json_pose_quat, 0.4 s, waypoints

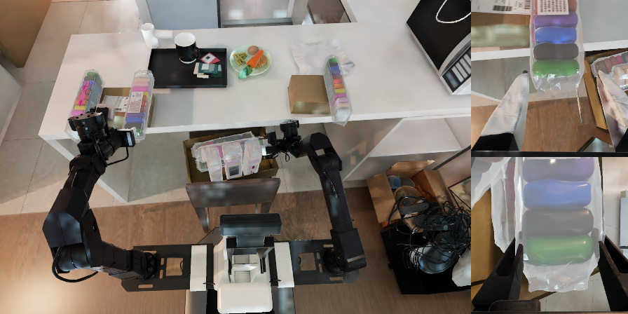R 508 -106 -151, 36 74 -57, 75 14 65, 59. L 386 370 167, 82 -1 -57, -2 -100 0, 57. Camera -88 37 844, 47 -3 -88, -3 -100 1
{"right": {"position": [0.508, -0.106, -0.151], "rotation": [0.049, -0.466, -0.752, -0.463], "gripper": 0.059}, "left": {"position": [0.386, 0.370, 0.167], "rotation": [0.004, 0.887, -0.008, 0.461], "gripper": 0.057}}

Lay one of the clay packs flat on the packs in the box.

{"right": {"position": [0.505, -0.106, -0.159], "rotation": [0.057, -0.472, -0.752, -0.458], "gripper": 0.018}, "left": {"position": [0.387, 0.370, 0.168]}}
